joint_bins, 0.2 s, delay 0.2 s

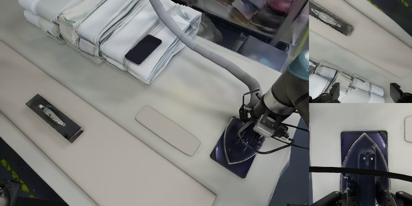R joints 101 -105 139 -124 -90 45, 283 -333 99, 0 0 -100, 56 83 0, 32. L joints 72 -126 112 -104 -81 -15, 380 582 430, 49 1 -87, -1 100 1, 88. Camera 20 -53 686, 51 7 -85, 7 -100 -4

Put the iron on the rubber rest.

128 122 122 139 127 128 215 128 128 128 128 128 128 255
